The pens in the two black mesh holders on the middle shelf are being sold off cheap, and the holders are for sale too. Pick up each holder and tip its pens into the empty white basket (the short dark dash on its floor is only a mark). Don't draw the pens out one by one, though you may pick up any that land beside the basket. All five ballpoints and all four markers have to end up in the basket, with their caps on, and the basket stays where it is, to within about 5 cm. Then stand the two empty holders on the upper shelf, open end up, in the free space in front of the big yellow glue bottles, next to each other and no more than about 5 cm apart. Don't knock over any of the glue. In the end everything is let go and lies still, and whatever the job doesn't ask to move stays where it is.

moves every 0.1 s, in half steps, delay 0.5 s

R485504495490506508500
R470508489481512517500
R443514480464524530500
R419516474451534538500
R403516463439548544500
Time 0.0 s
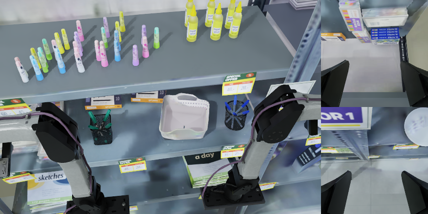C546 R631692418494554584599494511087 L376694391496587549400500492087

R398520454433560545500
R396526445430570543500
R397528441428576538500
R395530439428578526500
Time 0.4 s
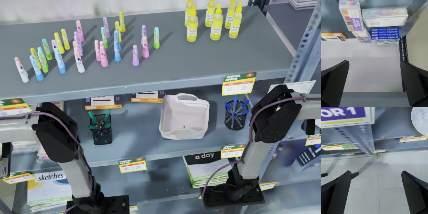C546 R625695416493564577600507504087 L376694391496587549400500492087

R393532437428580516500
R386538433433572500500
R384540431439564487500
R392552434460542475500
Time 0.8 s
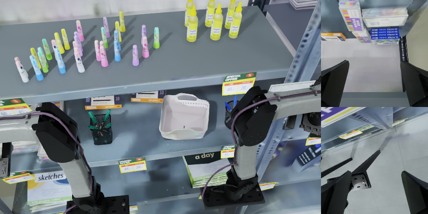C546 R609698410495584554594523473087 L376694391496587549400500492087

R400562442480524466500
R424574469506490467500
R449576501526462468500
R481576551542450469500
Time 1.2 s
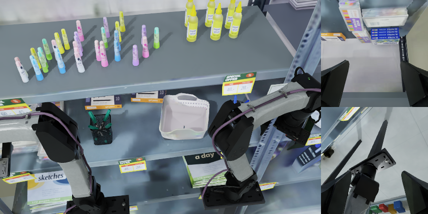C546 R589703403503597526582513444087 L376694391496587549400500492087

R499572597552442469500
R515560637560458468500
R523546658569472467500
R529530670575488468500
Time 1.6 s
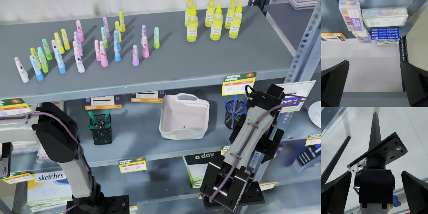C546 R571714396513596525589500453087 L376694391496587549400500492087

R531518674580500471500
R530500668581510476500
R529486659580518482500
R528472641569520488500
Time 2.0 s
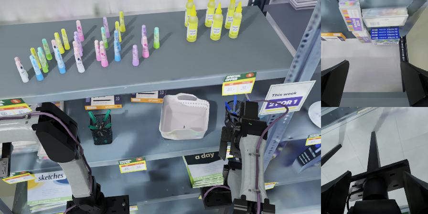C546 R569730408511588546598497482087 L376694391496587549400500492087

R527464624560520492500
R524456608552518495500
R522454593543514495500
R518454570537512496500
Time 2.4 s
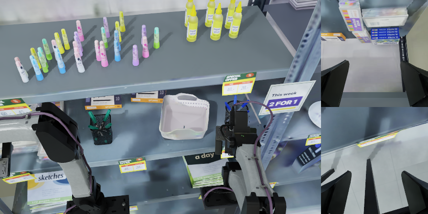C546 R571740427517572567598491484087 L376694391496587549400500492087

R515456551531510495500
R514458537527508497500
R513464529523508496500
R512470522519508497500
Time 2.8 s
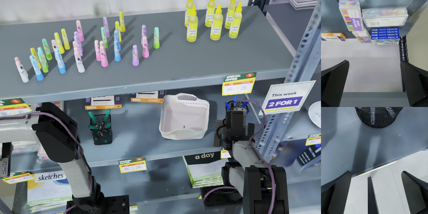C546 R573742439523563575597492478087 L376694391496587549400500492087

R511474520517508497500
R510478514514506498500
R507484509511504498500
R505490505506502499500
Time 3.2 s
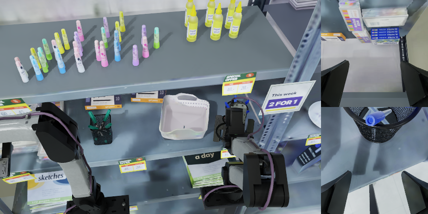C546 R573740443523558578597493476087 L376694391496587549400500492087

R501494504
hold
hold
hold
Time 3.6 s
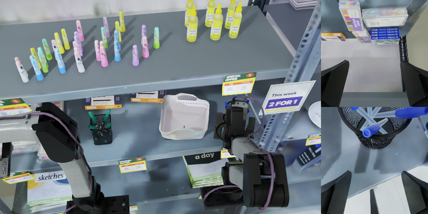C546 R574737445526553581596493473087 L376694391496587549400500492087

hold
R501502506500500500500
R502502514502502500500
R505502527506502499500
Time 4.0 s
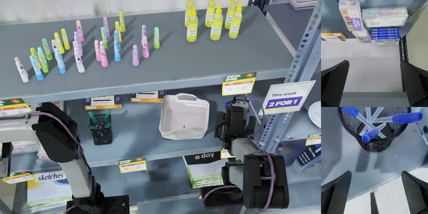C546 R574736445527551582596493473087 L376694391496587549400500492087

R508504538508504499500
R510500546514504500500
R513494553518504499500
R515490553520506500500
R515484555522504500500
R515482553522504500500
R515480553524506500500
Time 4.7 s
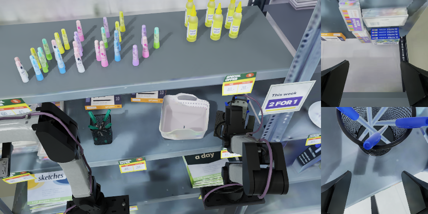C546 R575740449527552581596493472087 L376694391496587549400500492087

R513476553525504498500
R513474551525504498500
R516470549525504498500
R516470547525504498500
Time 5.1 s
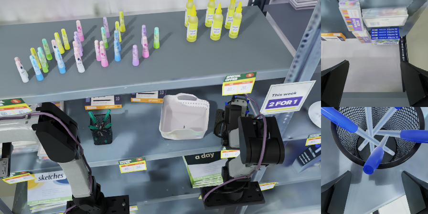C546 R576742454529549582595494470087 L376694391496587549400500492087

R516470546523504498500
R514470545523504498500
R515470543521504498500
R514472539520504500500
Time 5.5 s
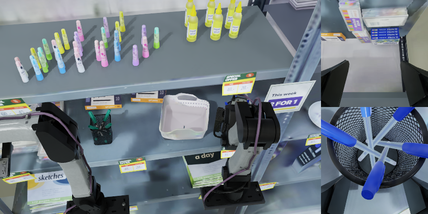C546 R577743459530543585595496468087 L376694391496587549400500492087

R513476533516502499500
R510478526513502498500
R506480521510502500500
R507484519506500499500
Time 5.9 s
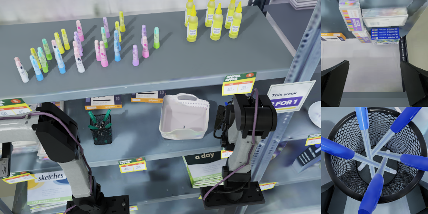C546 R579742463532538587594498467087 L376694391496587549400500492087

R505486517
R505488517
R504492513
R501498504
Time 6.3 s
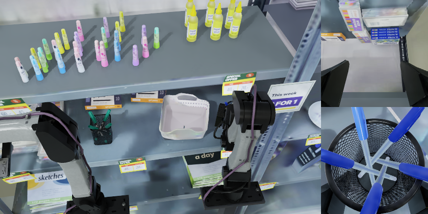C546 R579741465532534588594499466087 L376694391496587549400500492087

hold
R498504500
R498504500
R498504500
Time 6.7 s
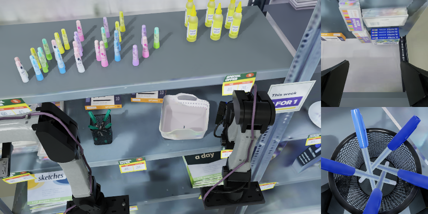C546 R580739467533531589594500465087 L376694391496587549400500492087

hold
hold
hold
hold
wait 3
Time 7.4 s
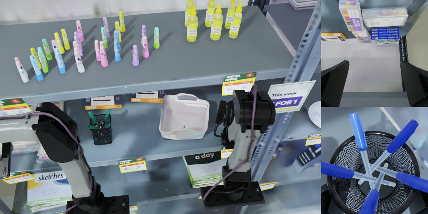C546 R580739467533531589594500465087 L376694391496587549400500492087

hold
R500500500500500500460
R500500500500500500460
R500500500500500500460
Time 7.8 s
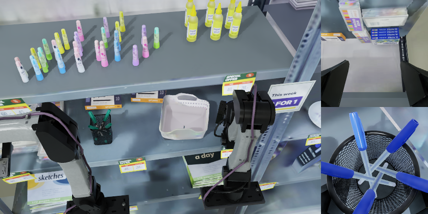C546 R580739467533531589594500465087 L376694391496587549400500492087

R500500500500500500460
R500500500500500500460
R501486508502504498490
R501472518502508498490
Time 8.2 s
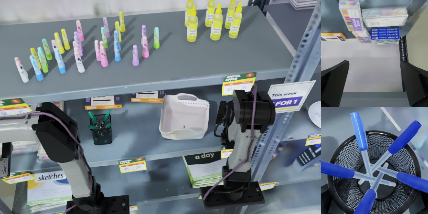C546 R580739467533532589594500465085 L376694391496587549400500492087

R496448532503512494490
R497426540503518492490
R490410533505526495490
R491412519502534498490
R482436477500544502490
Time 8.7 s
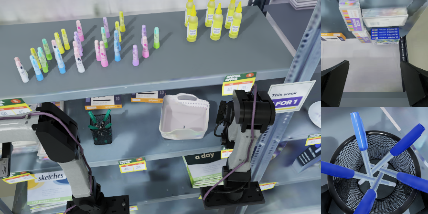C546 R581739468533532589594499465085 L376694391496587549400500492087

R473456445499550504490
R466472415492546490490
R468472403486540475490
R475464410477524457490
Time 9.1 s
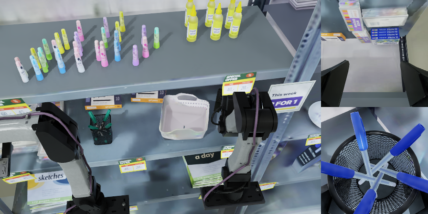C546 R578725476540527588591498459085 L376694391496587549400500492087

R484456418469508446490
R492456432464496441490
R494458442460486438490
R498466455463486447490
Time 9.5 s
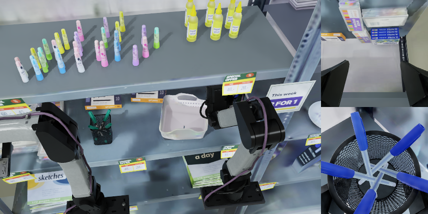C546 R568720469551528581586494449085 L376694391496587549400500492087

R500472464467486454490
R507478473479494468490
R510480477490498478490
R511482482496502485490
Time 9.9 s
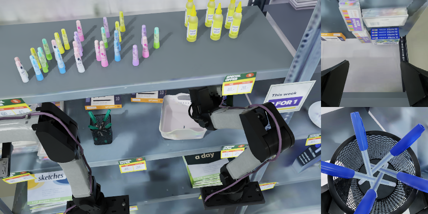C546 R561714461553528580584468456085 L376694391496587549400500492087

R511480486500504490490
R509480485501504492490
R509480485501506492490
R508482489503506494490
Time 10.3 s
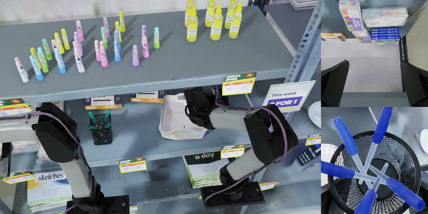C546 R560713459551531580581450468085 L376694391496587549400500492087

R507486493503504496490
R505494497
R502496498
hold
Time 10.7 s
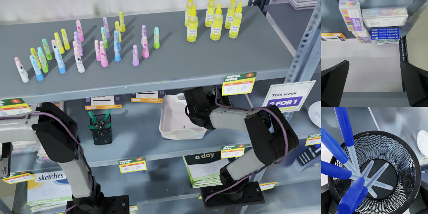C546 R560712458551530580579448469085 L376694391496587549400500492087

hold
hold
R490498498492492490490
R482494497483484483490
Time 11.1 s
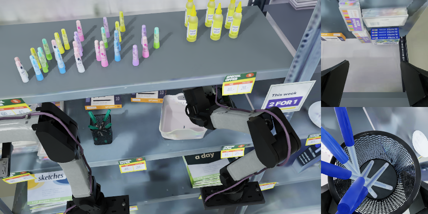C546 R561710457554529579578447467085 L376694391496587549400500492087

R472490495469470466490
R468488494457460456490
R466494496447452444490
R464500500440446437490
R467508504437446430490
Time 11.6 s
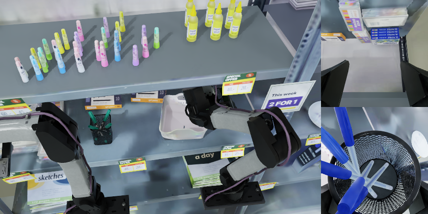C546 R560710456552529580577443471085 L376694391496587549400500492087

R470516507434446424490
R471526515433446421490
R472530520433446419490
R462528530436444422490
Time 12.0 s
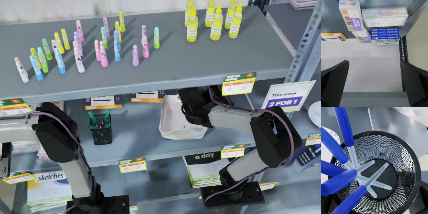C546 R555706457544533583564423497085 L376694391496587549400500492087

R453524538442442423490
R445510537450442426490
R445500533460444426490
R445484523470450430490
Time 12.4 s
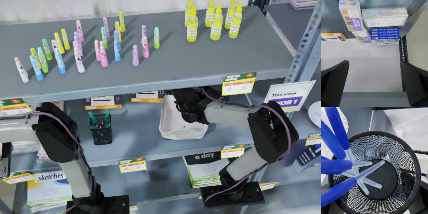C546 R551706459539542582528410533085 L376694391496587549400500492087

R446476517478456431490
R445462511489466435490
R450452506499474435490
R459454501502482441490
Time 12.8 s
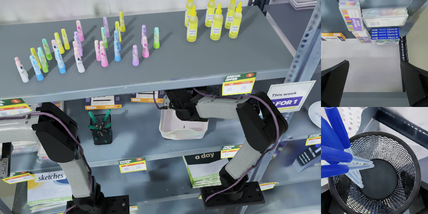C546 R543706465535548581484418555085 L376694391496587549400500492087

R467460500503488446490
R481474505504494464490
R491488507502500478490
R497500506502502488490
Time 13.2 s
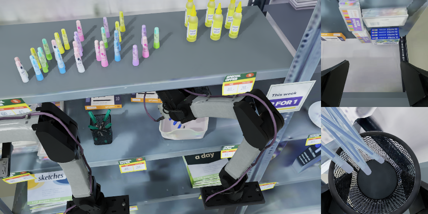C546 R533701466531543585449433553085 L376694391496587549400500492087

R497506506501502494490
R497510506
R497510506
R497510504
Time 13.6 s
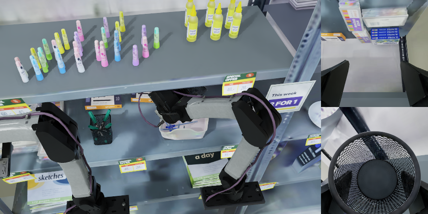C546 R529695465534535587433444549085 L376694391496587549400500492087

R500506502
hold
hold
R502504500
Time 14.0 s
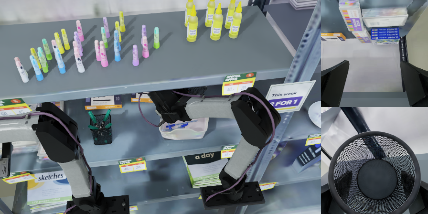C546 R528695466535534587432446549085 L376694391496587549400500492087

R502504500
R502504498
R502504498
R502504498
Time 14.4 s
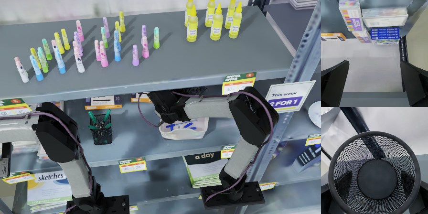C546 R528695466535534587432445549085 L376694391496587549400500492087

R502504498
R502504498
R502504498
R516500491507508507490
R532498481516516515490
R558490461532530528490
R581480445546540540490
R583466419550532553490
R581460396547522559490
R540470387525496567490
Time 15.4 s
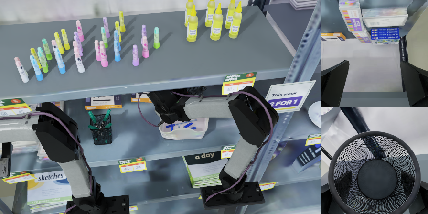C546 R529696465537533587434444549085 L376694391496587549400500492087

R503486389504472572490
R476502394479458575490
R463510400460452576490
R457500399445456580490
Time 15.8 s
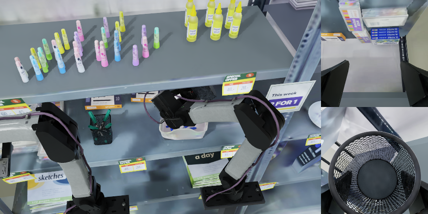C546 R540692456543524587455422544085 L376694391496587549400500492087

R453492394437458582490
R458476391430466585490
R465466388426472585490
R468446391424482584490
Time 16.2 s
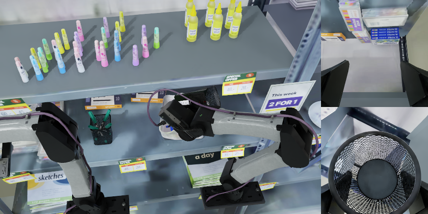C546 R536687440513533593482408535085 L376694391496587549400500492087

R468434393422486584490
R472414406426496585490
R472400416429502583490
R475384437437512584490
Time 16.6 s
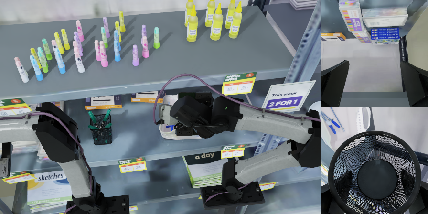C546 R528680426473552581513419557085 L376694391496587549400500492087

R473378455441518581490
R484374487452532579490
R494370511462540579490
R517382542478550569490
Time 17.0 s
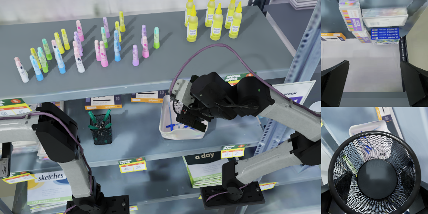C546 R523664415445554563542452577085 L376694391496587549400500492087

R535396565490558559490
R555418583500566545490
R563430592510566534490
R572448598515564521490
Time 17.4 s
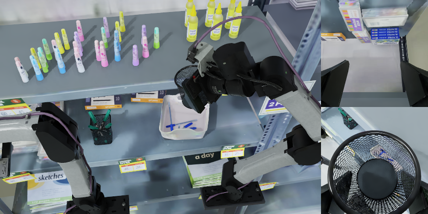C546 R522644415437542565568490573085 L376694391496587549400500492087

R583456604518562511490
R586470602520550503490
R584484602519538495490
R562500586516518493490
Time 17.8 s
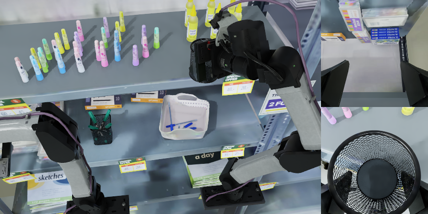C546 R534634428461534586592506539085 L376694391496587549400500492087

R541500576516502493490
R520498560515488496490
R509496550516484499490
R499492538516480501490
